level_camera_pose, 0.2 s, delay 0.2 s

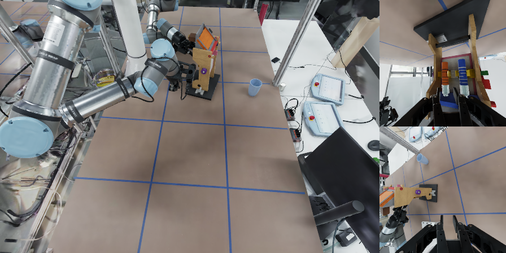R -54 665 726, 13 89 44, -25 45 -86, 29. L 31 757 1114, 71 26 -65, 68 0 73, 38. Camera 1008, 0 82 58, 100 0 0
R487666432513589544475545414029 L508689529571526435568500573038

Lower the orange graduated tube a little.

R487666432513589544475546414029 L518693519571526435568500573038
